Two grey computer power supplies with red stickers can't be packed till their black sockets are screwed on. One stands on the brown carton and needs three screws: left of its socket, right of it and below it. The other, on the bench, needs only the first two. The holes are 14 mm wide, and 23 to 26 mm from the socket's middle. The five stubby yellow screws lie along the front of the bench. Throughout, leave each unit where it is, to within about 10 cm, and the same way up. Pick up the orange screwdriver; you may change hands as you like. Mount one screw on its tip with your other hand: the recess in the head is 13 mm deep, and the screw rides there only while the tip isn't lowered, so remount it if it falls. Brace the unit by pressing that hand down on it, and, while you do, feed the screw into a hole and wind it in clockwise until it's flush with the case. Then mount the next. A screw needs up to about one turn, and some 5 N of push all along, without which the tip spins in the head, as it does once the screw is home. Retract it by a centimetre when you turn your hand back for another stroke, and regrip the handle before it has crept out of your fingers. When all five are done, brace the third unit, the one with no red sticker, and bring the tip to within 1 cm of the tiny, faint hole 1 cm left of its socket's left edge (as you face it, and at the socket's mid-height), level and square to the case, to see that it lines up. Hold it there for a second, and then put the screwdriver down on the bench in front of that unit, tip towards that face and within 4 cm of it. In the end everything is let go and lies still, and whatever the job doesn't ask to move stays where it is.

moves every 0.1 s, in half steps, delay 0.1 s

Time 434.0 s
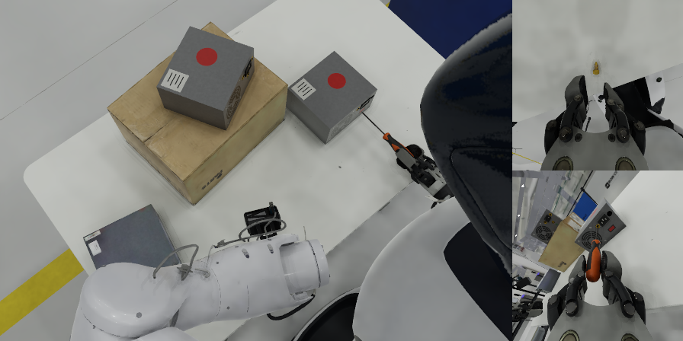C569 R580753359434498575550574546024e653691277 L513761298497598519597498525027e463645260

L501496511
L501494511
L501496508
L501498506
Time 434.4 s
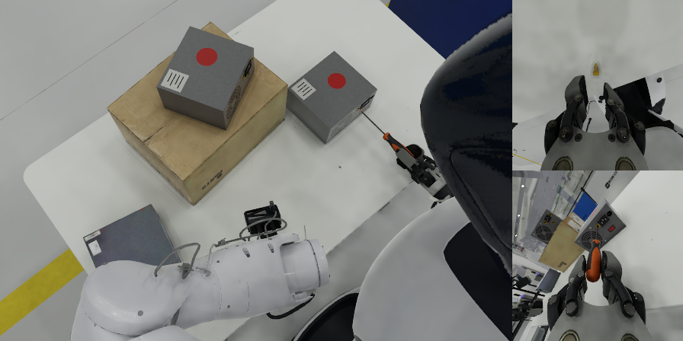C569 R580753359434498575550574546024e654691277 L513761298497598520597499524027e463644261

hold
hold
R493494489500496500490 L499508504
R485490477500494500490 L498518506
R474484465502490501490 L498534506500502500500
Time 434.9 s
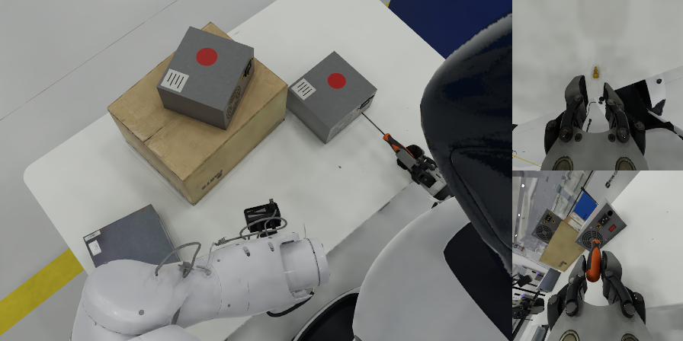C569 R579752358433498574550574546024e654691277 L512761300496598521597499524027e463645261

R469482459502488501490 L499544504e525510529
R472480459502490501490 L500536500e524504530
R472480459502490501490 L496524502
R475482464500492503490 L494514501499502502479
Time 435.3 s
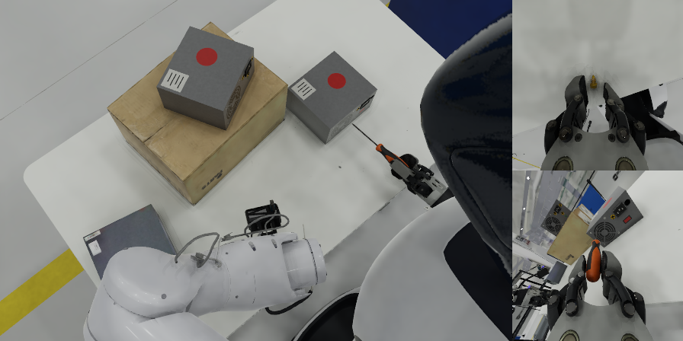C569 R574749350428497569546573550024e656689275 L512768301497598521597498523027e467646265

R477486471500494503490 L498508496499502502479
R480486473502494501490 L501504493500502500487
R480486473502492501490 L501502493e510486516
R480486473502492501490 L501502493e513484519
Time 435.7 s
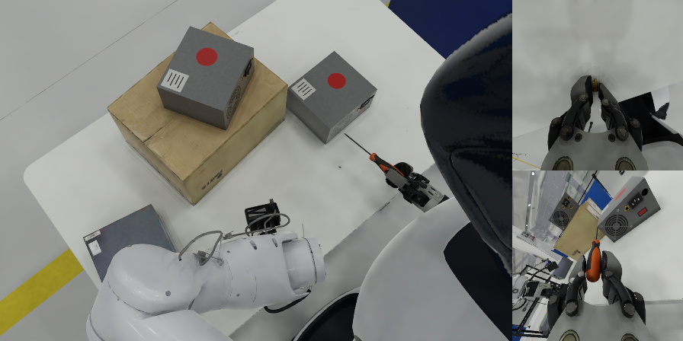C569 R570746344425496566542573553024e656687273 L512768302496598522597499522010e468646266

R479486472502492501490 L499502494
R484488476502494501490 L499494494
R487490481 L499486494
R487490484500496503490 L504470514500492497491
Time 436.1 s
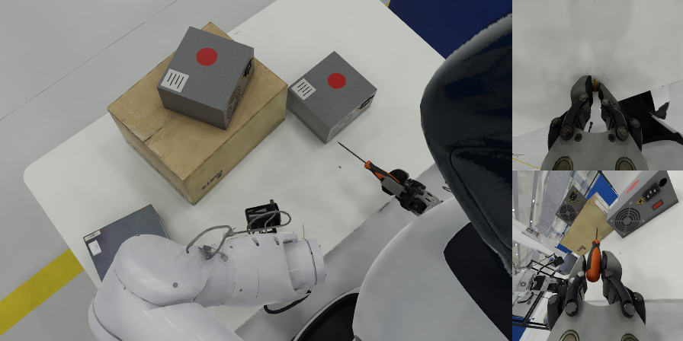C569 R567744339422495562540573555024e657686272 L512768302497598522598499521010e469644268

R487490484 L504458532502486494491e501468508
R490492487502496501490 L509458555508482494491e504470511
R492492488 L513464566509480495491
R492494491 L514470561508480494491
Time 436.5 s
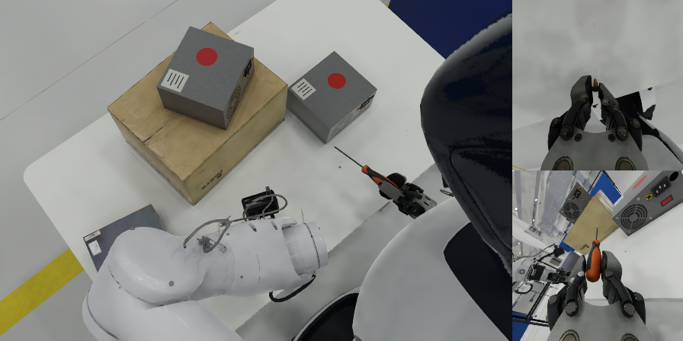C569 R565743337420495560538573556024e657686271 L514760309498597523595495532010e469639269

R492494491500498500490 L514472561508480491491
R491492490500496500490 L514472561508478491491e509490510
R491494490 L511472561508478491491e514488514
R492494488502496501490 L513468566509480492491
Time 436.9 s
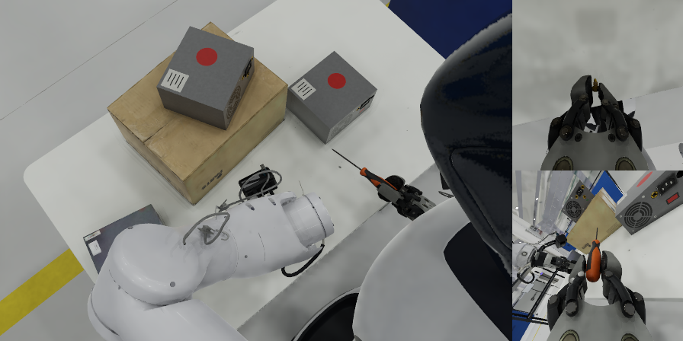C569 R564742335420495559537574557024e657685271 L516755321500596528588487546010e470639270

R492494488 L512468567509478492491
R492494491 L516472562508478491491
R492494491500496500490 L517474561508478491491e519496518
R491492490 L517472564508478491491e523490522
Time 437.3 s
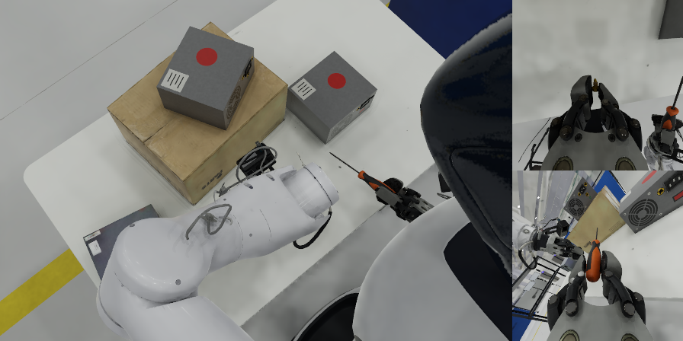C569 R563741333419494558536573558024e657685270 L519748334501594533579479558010e472639272

R492494488 L513470566508480494491
R493496489502498501490 L518470559508480494491
R494496492 L527474549508480494491
R494496495 L531480538506482492491
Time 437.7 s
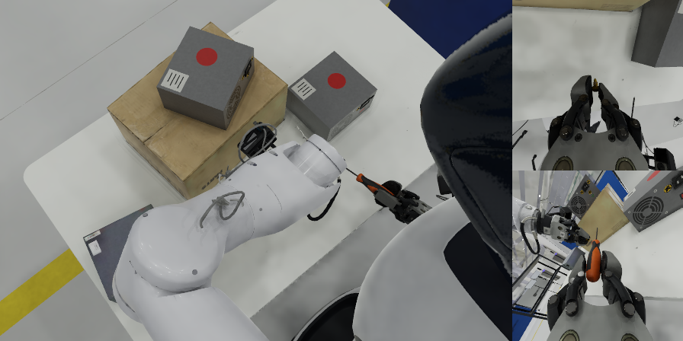C569 R562740331418494557535573559024e658684270 L521742346499592539568472568010e476638276

R494496495500498500490 L522488526504488493491e520490517
R494496495 L521492515504492495491e522484518
R495496493 L517492511503494500491
R497496495500498500490 L519494505501494498491
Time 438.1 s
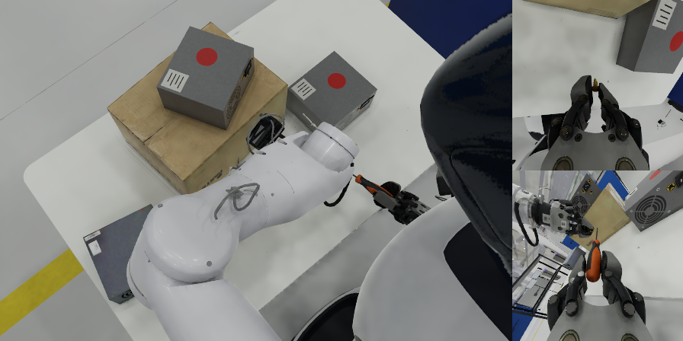C569 R561740330418494556535573559024e658684270 L526739351500591542560467573010e479638278

R495496496 L517494504
R495498496 L517498501501496498491
R495498496 L517498501501494498491
R495496493502496501490 L518500497e512488510
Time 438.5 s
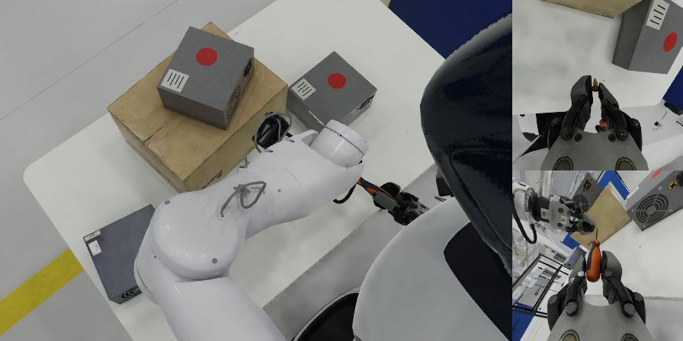C569 R561740330417494556534573559024e658684270 L529738352499590543558466574010e481639280

R492494491 L517500496e512486510
R494496495 L505500497
R497496497 L501502496
R498496499 L501502496
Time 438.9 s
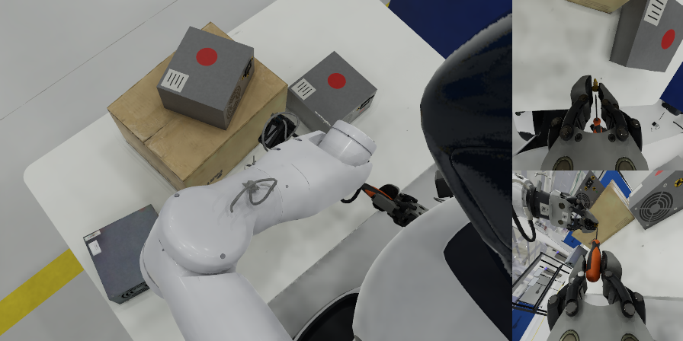C569 R560739329417493555533573560024e658684270 L532737352499590543556465575010e483638281

R497498500
R497498500
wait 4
R497496500
R493494502
R491496505
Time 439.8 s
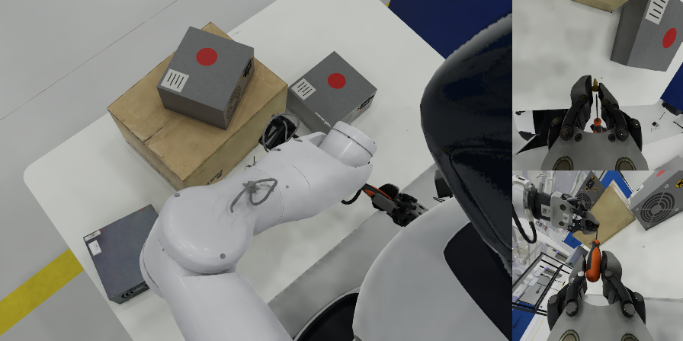C569 R560739329416493554533573560024e658684270 L532738352499590543556465575010e483638281

R488498508
R491498508
R491498508
R489500507
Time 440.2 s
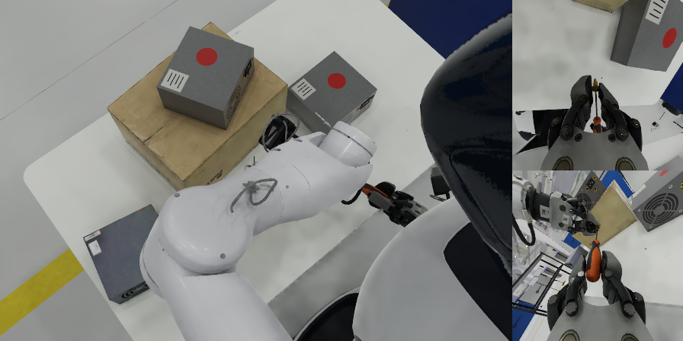C569 R558738330416493554533573560024e657685270 L532738352499590543556465575010e483638281

R489500507
R491498508
R490498509
R492498506
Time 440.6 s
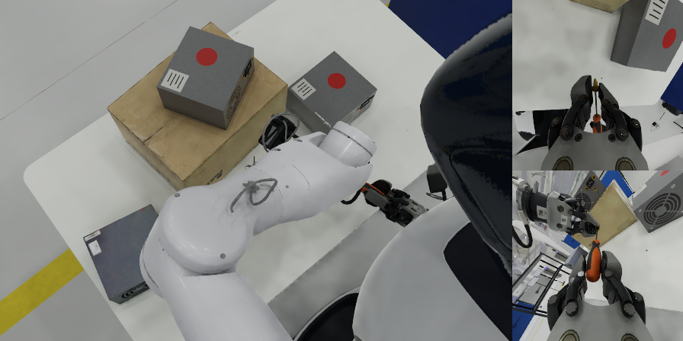C569 R556738331416493554533573560024e656686270 L532738352499590543556465575010e483638281

R495498503
hold
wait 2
L500500500500500497521
L500500500500500497521
